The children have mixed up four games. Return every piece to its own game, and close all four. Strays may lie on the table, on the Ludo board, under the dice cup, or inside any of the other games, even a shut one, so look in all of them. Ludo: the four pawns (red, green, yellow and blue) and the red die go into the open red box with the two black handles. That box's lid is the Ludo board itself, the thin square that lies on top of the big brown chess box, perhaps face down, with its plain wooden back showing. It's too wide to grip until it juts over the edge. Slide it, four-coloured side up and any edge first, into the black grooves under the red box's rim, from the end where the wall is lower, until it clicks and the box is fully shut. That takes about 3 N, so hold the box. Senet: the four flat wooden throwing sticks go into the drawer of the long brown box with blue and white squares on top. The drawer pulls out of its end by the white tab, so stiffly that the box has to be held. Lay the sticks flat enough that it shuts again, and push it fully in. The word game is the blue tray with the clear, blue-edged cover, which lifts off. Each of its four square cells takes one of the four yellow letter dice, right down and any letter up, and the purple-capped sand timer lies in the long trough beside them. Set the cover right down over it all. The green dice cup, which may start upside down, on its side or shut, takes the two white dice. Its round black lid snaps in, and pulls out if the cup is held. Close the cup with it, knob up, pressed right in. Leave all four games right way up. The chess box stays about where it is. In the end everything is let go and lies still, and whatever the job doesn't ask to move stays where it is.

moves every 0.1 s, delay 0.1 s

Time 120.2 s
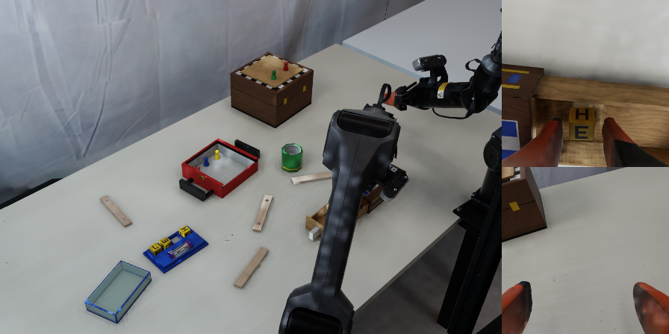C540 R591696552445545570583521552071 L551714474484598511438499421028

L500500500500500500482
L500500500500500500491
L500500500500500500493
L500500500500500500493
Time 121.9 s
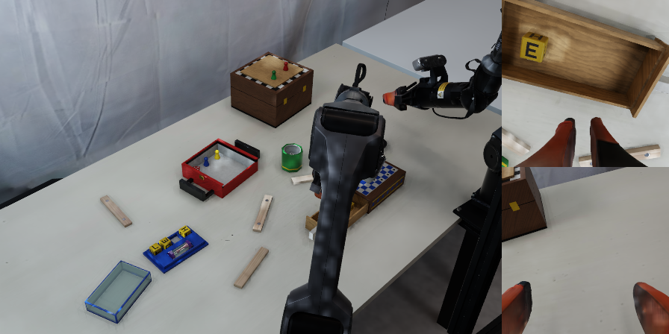C540 R591696552445545570583521552071 L538703472481598507454497411009

L502498500
L502498500
L505498501501494498518
L509498501502487496518
L511497502503481494509
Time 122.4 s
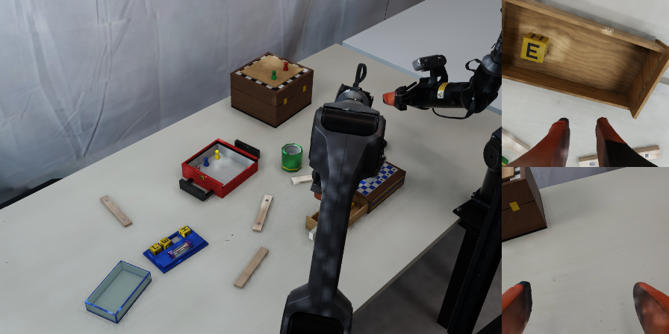C540 R591696552445545570583521552071 L538703472481598507456498410022

L512497502503478494500
L513497503503477494500
L513497502502477494500
L512498501501476494500
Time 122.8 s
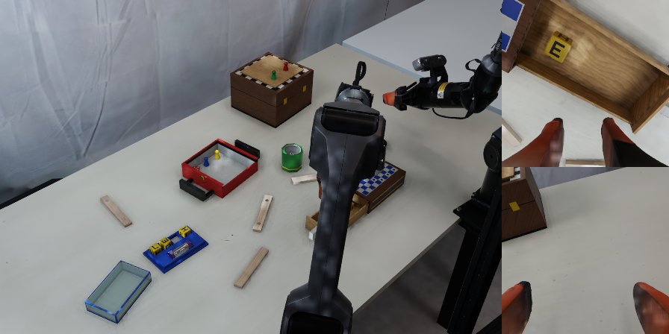C540 R591696552445545570583521552071 L540703474485599507478503402026

L513498500501476494500
L513498500500476494500
L514497500500477494500
L514497499500477494500
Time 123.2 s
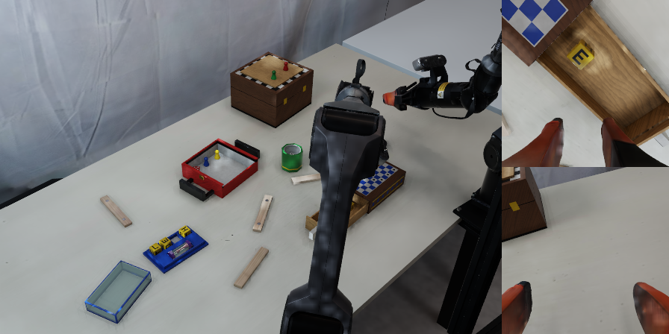C540 R591696552445545570583521552071 L543702475488599506505506400026

L514498499500477494500
L515498499500477495500
L515498500499477495500
L515497500499477494500
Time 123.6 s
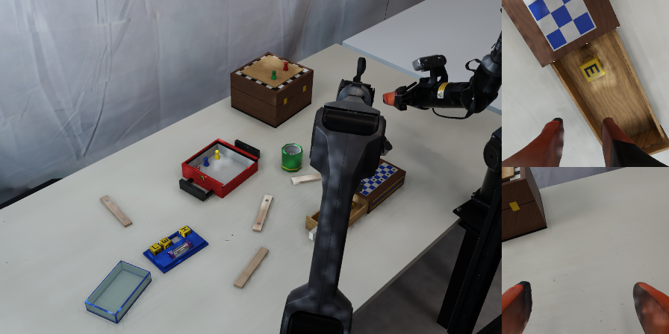C540 R591696552445545570583521552071 L546702476492600505531507405026

L515497500499477494500
L515497500499477494500
L515497500499476494500
L514497500498477495500
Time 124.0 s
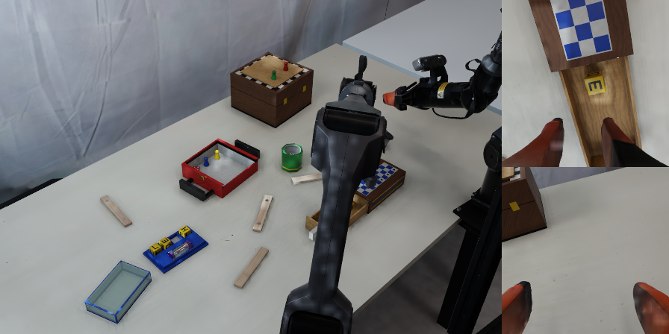C540 R591696552445545570583521552071 L549701477496600503555505416026

L514497500498479495500
L511498499498486496500
L509498498499493497500
L507499498
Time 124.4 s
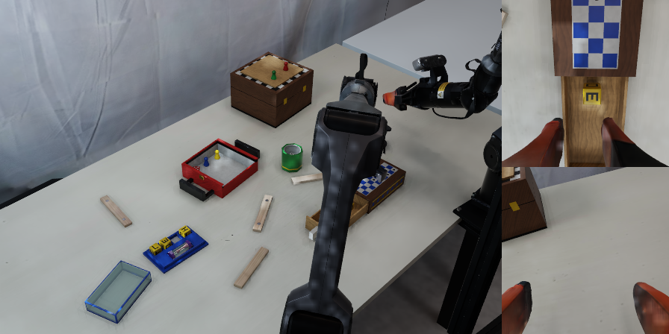C540 R591696552445545570583521552071 L551701478499600502571502430026

L506498498
L506498498
L506499498
L505498499
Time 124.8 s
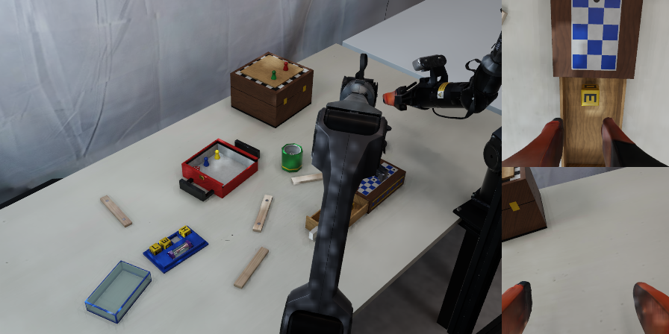C540 R591696552445545570583521552071 L552701477499600502572502431026

L503498499
L502499500
hold
hold
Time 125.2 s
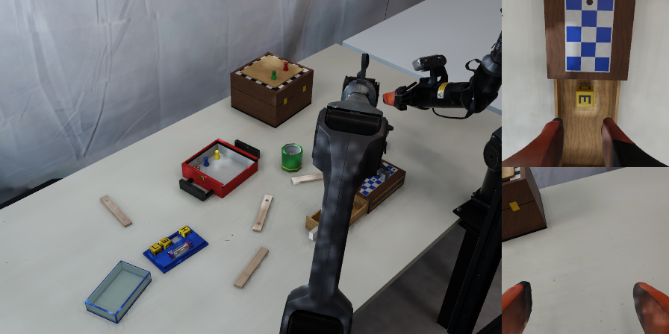C540 R591696552445545570583521552071 L553701477500600501572501431026

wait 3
L500511499498501501500
L500520498497501502500
L499520499498501502500
L499520499499501501500
L498519500499502501500
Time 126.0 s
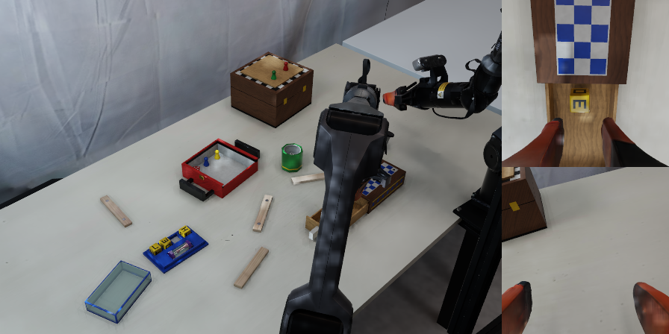C540 R591696552445545570583521552071 L553705476499600498572499430026

L498515501
L498514501
L499513501
L499513501
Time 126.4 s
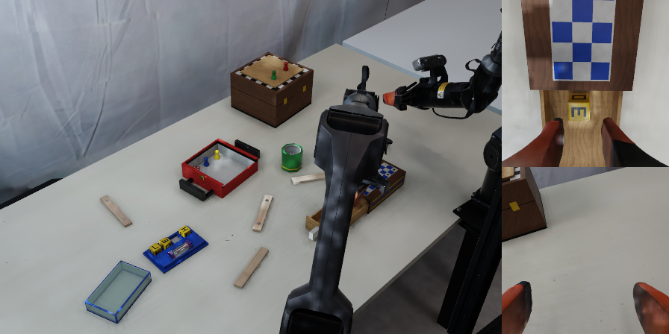C540 R591696552445545570583521552071 L553709476499600496572498430026

L499513501
L499512501
L499512501
L499511501
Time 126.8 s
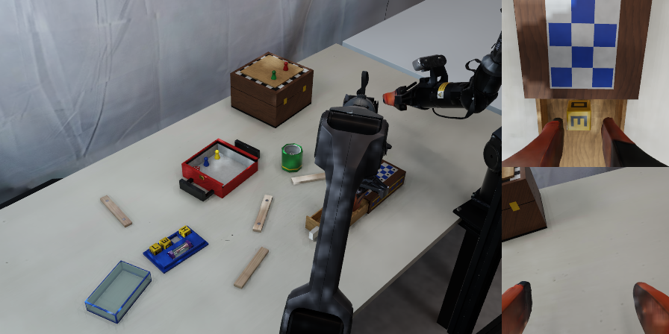C540 R591696552445545570583521552071 L553712476499600496572498430026

L499508501
L499505500
L499504500
L499503500
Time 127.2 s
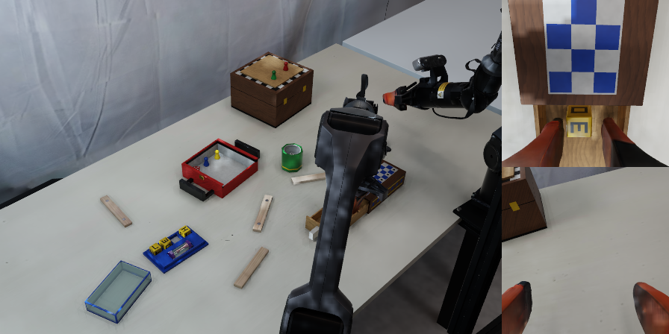C540 R591696552445545570583521552071 L553714476499600496572498430026

L499503500
L499502500
hold
hold
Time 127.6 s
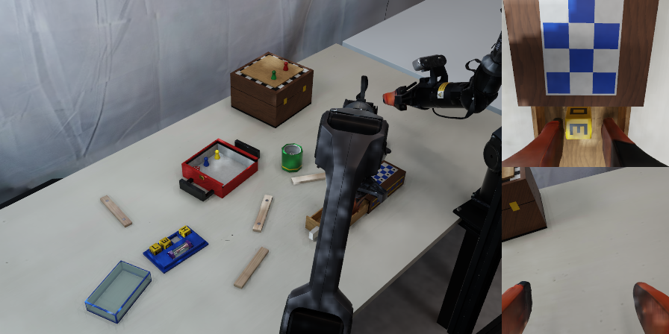C540 R591696552445545570583521552071 L553714476499600497571499430026

L499500500500500500483
L499500500500500500483
L499500500500500500492
L499500500500500500493
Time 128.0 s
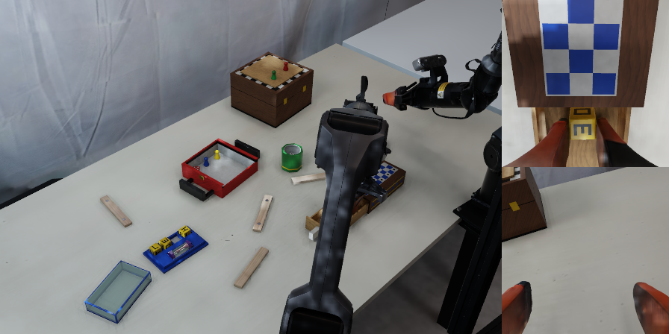C540 R591696552445545570583521552071 L553715476499600497571499429017

L499500500500500500493
L499500500500500500493
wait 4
L500488500
L500475500
L493466498
L487459498
L474467495499501498490
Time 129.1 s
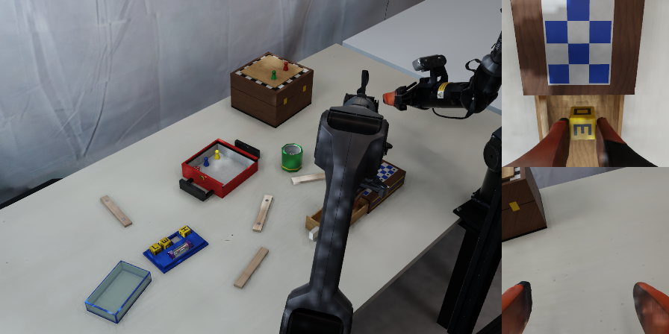C540 R591696552445545570583521552071 L553710475499600497570499429017

L464477493498501497490
L458485490497501496490
L458490487497501495490
L459491486497501495490
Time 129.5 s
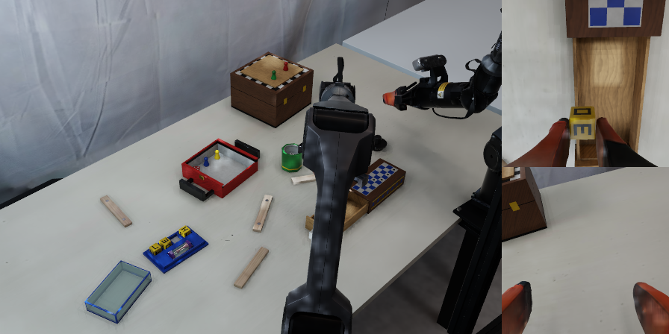C540 R591696552445545570583521552071 L541703474501600495569496428017

L459491487498501494490
L473492490499500496490
L473493490499500495490
L469493489500500495490
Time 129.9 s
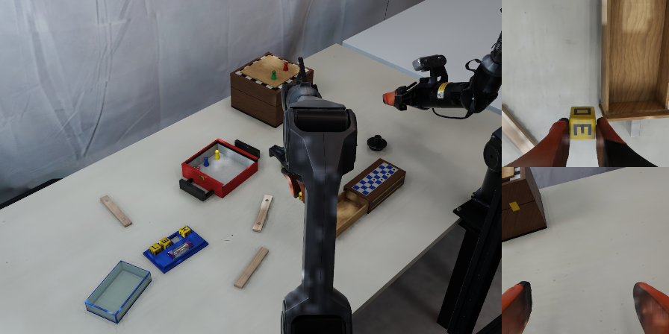C540 R591696552445545570583521552071 L528702471505600493569492428017

L464493488500500494490
L472493491500500495490
L473494491501499495490
L470494490501499495490
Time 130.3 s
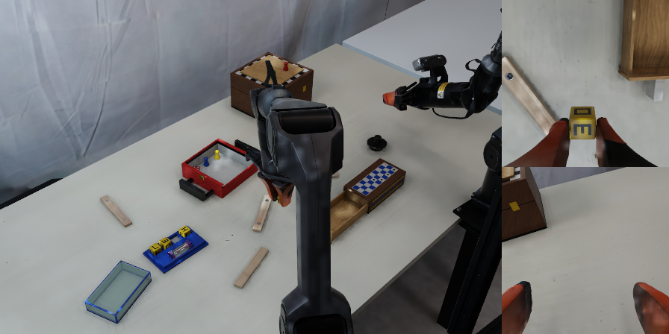C540 R591696552445545570583521552071 L516702468510599494568489428017

L465494488502500494490
L473494491501499495490
L473495491502499495490
L470495490503499495490
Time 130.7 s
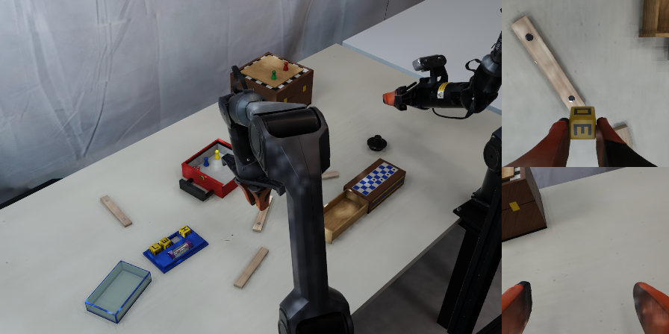C540 R591696552445545570583521552071 L505701465514599495568487428017

L465495489504500494490
L473495491503499496490
L473496491503500496490
L471498491504500496490
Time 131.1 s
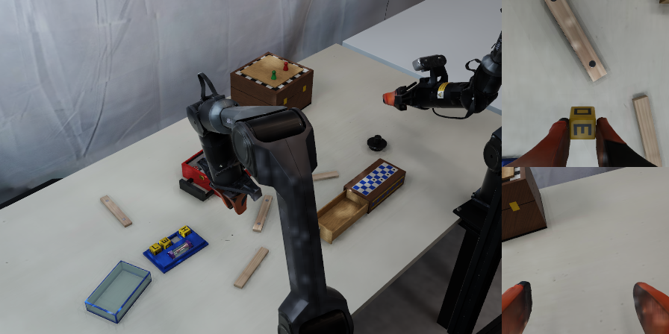C540 R591696552445545570583521552071 L494701463518598500569487428017

L465498491505500495490
L473499493503499496490
L472500494504500496490
L470500493505500496490
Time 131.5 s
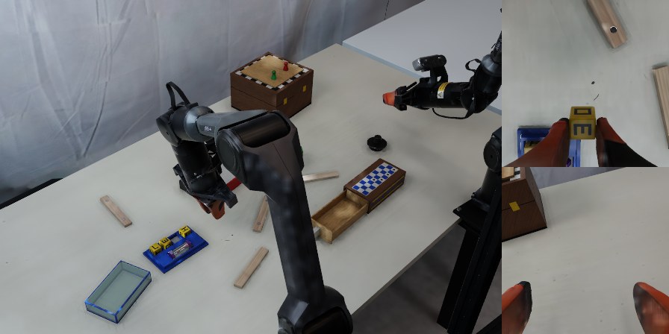C540 R591696552445545570583521552071 L483701460520598504569489428017

L465501492507501496490
L473500493505500497490
L476502495504501497490
L478504496504501497490
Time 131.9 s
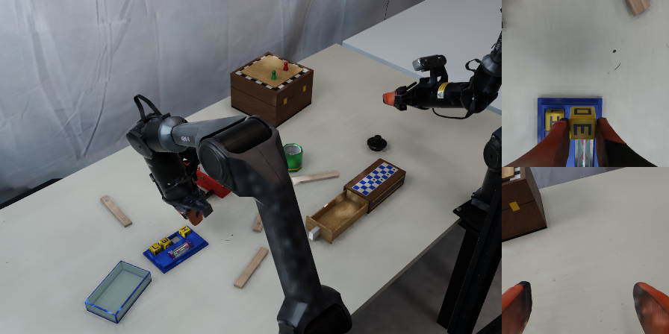C540 R591696552445545570583521552071 L473702457522597510569492428017

L479504497504501497490
L481504496504500498490
L486502497503500498490
L492504499
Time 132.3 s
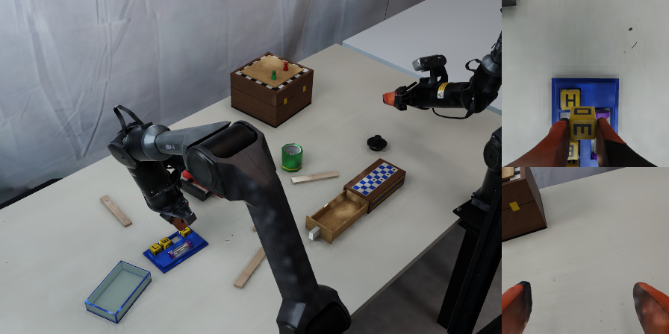C540 R591696552445545570583521552071 L466704455524596513568493427017

L495506501501500498490
L497507502
L496507503500499498490
L495506503
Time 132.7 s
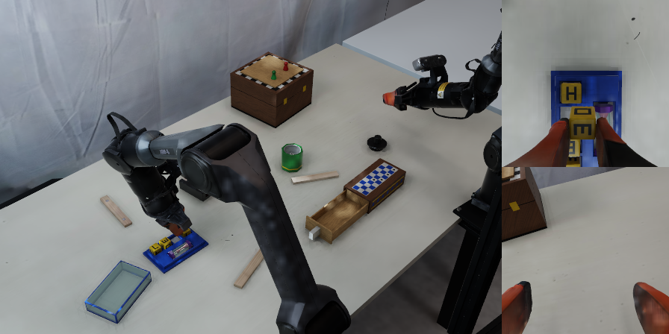C540 R591696552445545570583521552071 L465706454525596513567492426017

L495506503
L496505502501499498490
L497502503
L497500503
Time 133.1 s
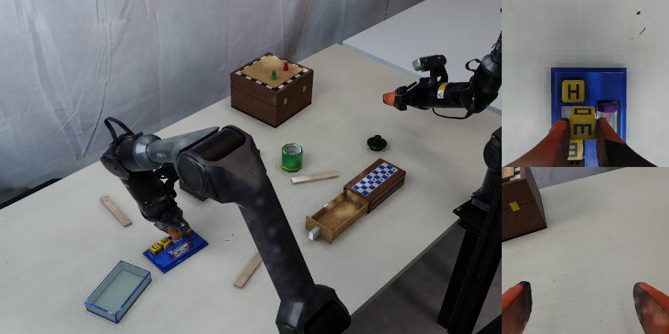C540 R591696552445545570583521552071 L464709454526596512567491426017

L498498503
L499498503
L499498503
L499498503
L499498502
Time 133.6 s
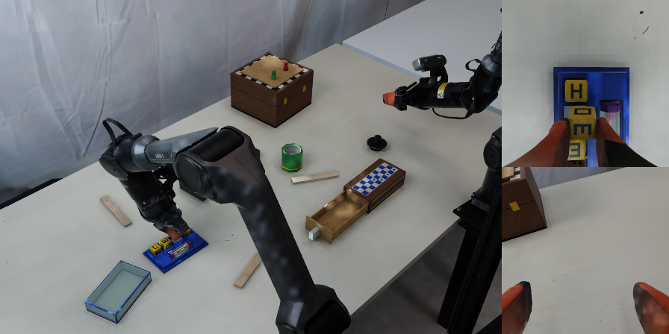C540 R591696552445545570583521552071 L463709455526596513567492426017

hold
hold
hold
hold
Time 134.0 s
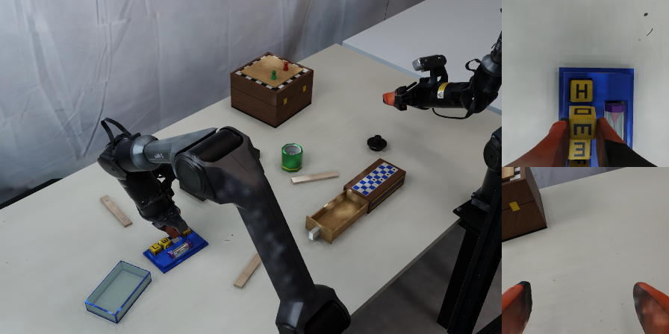C540 R591696552445545570583521552071 L463709455526595514568492427017

hold
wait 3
L499504499499500501490
L499507499498499502490
L498507499
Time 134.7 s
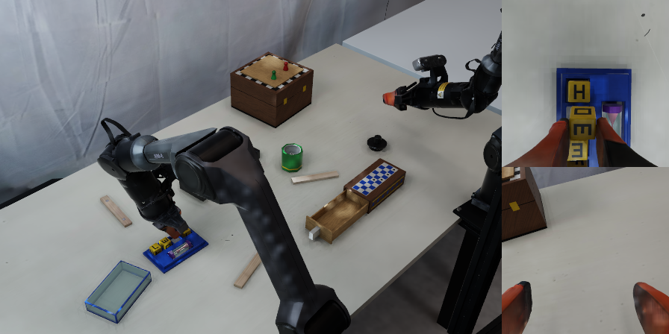C540 R591696552445545570583521552071 L463709455527595513567491427017

L498508499
L498510498
L498510498
L498510499
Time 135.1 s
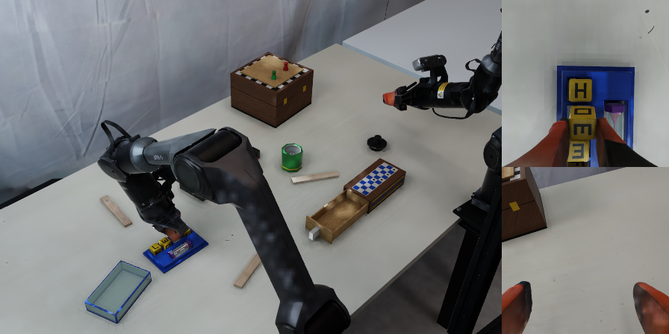C540 R591696552445545570583521552071 L463710455527595513568491427017

L498509499
L498509499
L499507499
L499505499
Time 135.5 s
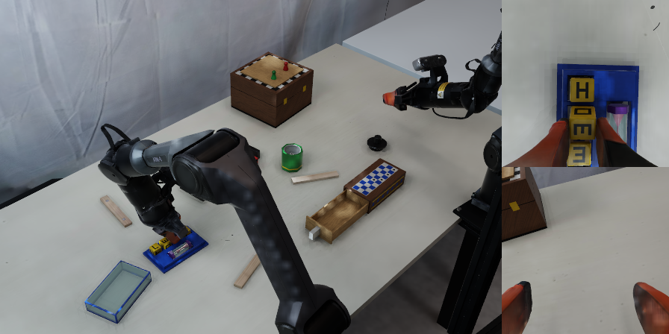C540 R591696552445545570583521552071 L463712455526596513568491428017

L499504499
L499504499
L499504499
L499504499
L500503499
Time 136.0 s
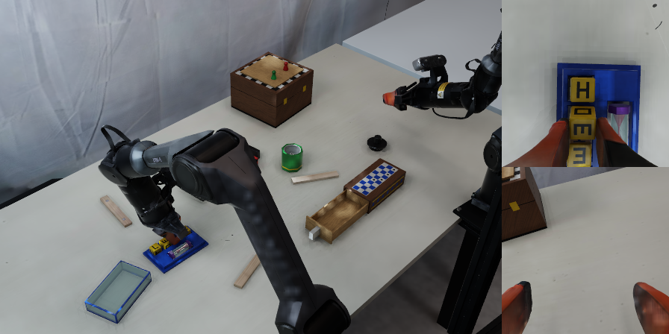C540 R591696552445545570583521552071 L462713455526596513569491428017

L500502499
L501501499
hold
L501500499500501500514
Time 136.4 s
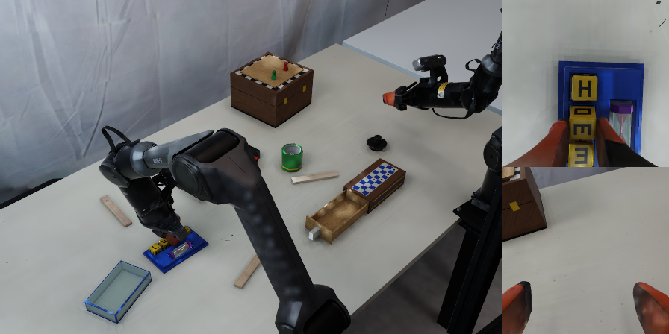C540 R591696552445545570583521552071 L462713455525596513569492428017

L501500499500500500509
L501500499500500500505
hold
L499498502
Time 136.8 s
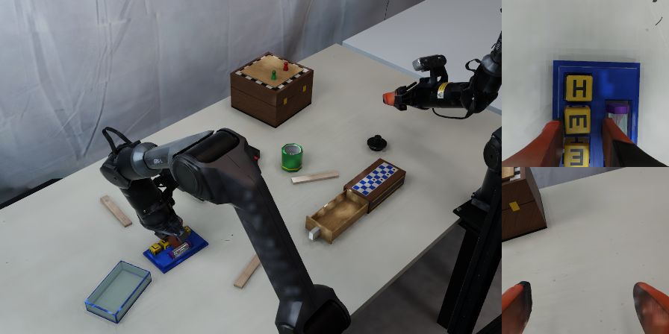C540 R591696552445545570583521552071 L463714454526596512568491428026

L499498502
L499498502
L499499502
L499499502
L499499501
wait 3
L499487500
L498476500502500501500
L493469491501497503500
L488468481499495504500
L482479470495492505540
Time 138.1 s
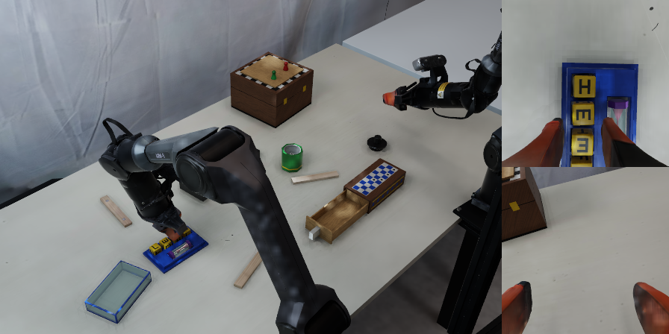C540 R591696552445545570583521552071 L461707455522596515569495428026

L478490460492489505540
L479498459491488504540
L478500458491488504533
L476499459491487506520
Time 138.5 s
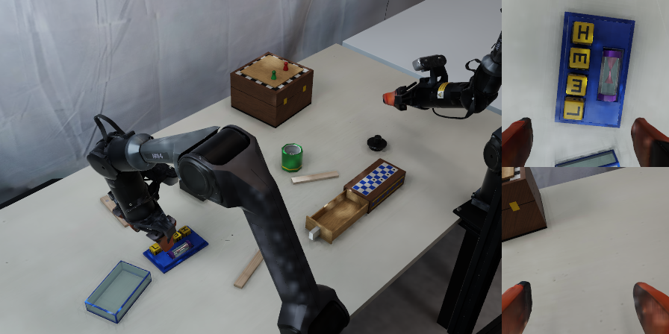C540 R591696552445545570583521552071 L454703445515598511576495435079

L477498462492488506507
L478498465493489506500
L481499468494490505500
L483499472495491505500
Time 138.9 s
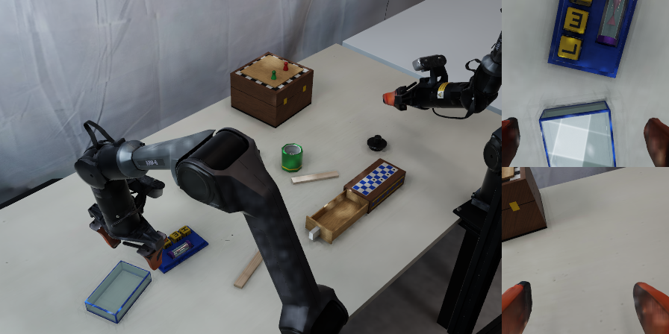C540 R591696552445545570583521552071 L447703434508600504583495445092

L486499476495492504500
L489499481496494504500
L491499484497495503500
L492499486498495502500
